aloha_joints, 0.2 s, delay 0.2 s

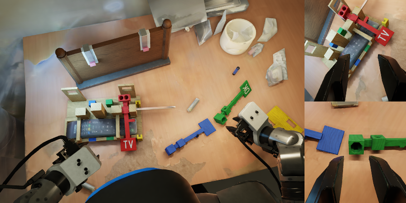R joints 28 -29 -37 -24 12 31 57, 148 -294 46, 63 26 -73, 38 -92 0, 30. L joints -25 94 -2 -58 -67 50 -11, 211 85 162, 44 -55 -71, -90 -27 -36, 35. Camera 90 -14 687, 32 -14 -94, -40 -92 0
[-0.440, 1.635, -0.036, -1.020, -1.174, 0.865, -0.186, 0.42, 0.485, -0.503, -0.639, -0.412, 0.210, 0.546, 0.990, 0.37]

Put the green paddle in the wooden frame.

[-0.404, 1.649, 0.001, -0.998, -1.171, 0.857, -0.189, 0.43, 0.427, -0.505, -0.564, -0.395, 0.165, 0.567, 0.931, 0.38]
